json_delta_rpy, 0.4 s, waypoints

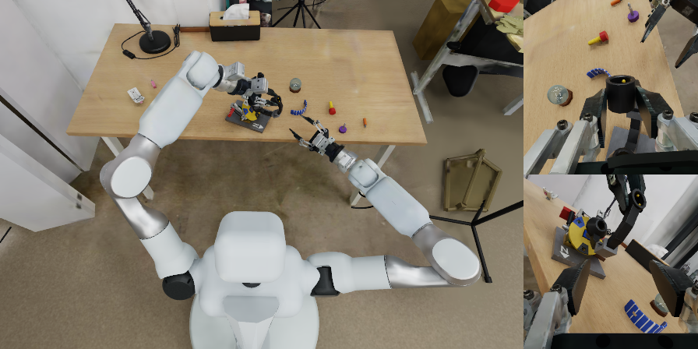R 508 -151 85, 68 73 6, 57 -58 58, 59. L 559 -74 146, 22 -75 -62, -92 5 -39, 27. Camera -131 -18 877, 48 -1 -88, 0 -100 1

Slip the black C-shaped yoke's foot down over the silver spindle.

{"right": {"position": {"x": -13.6, "y": -7.7, "z": -14.3}, "rotation": {"roll": 3.0, "pitch": 5.9, "yaw": 4.0}}, "left": {"position": {"x": -1.4, "y": -1.6, "z": -2.0}, "rotation": {"roll": 0.1, "pitch": -0.1, "yaw": -0.1}, "grip": 0.15}}
